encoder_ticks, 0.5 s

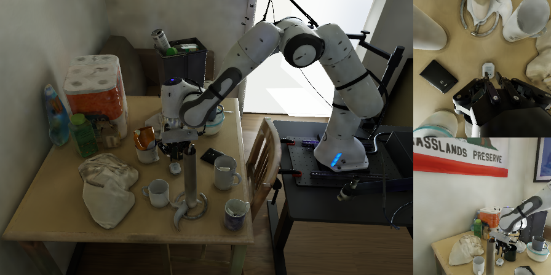R joints 4 40 0 -99 10 139 70, 670 74 80, 0 12 -99, 96 27 4, 28. Camera 529 982 1000, 1 -75 -66, -100 -3 2
2095,2503,2053,926,2163,3628,2846,28

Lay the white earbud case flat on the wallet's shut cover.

2112,2533,2036,959,2142,3607,2868,27
